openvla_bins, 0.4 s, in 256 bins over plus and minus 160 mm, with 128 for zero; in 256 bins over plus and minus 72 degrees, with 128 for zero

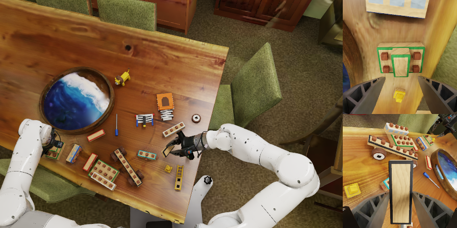R -8 167 1151, -79 25 56, -43 -88 -22, 31. L -618 163 1228, -24 33 91, -25 89 -39, 48. Camera 1285, -1 -41 -91

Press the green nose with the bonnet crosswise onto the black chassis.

128 128 128 128 128 128 57 124 139 157 127 128 128 154
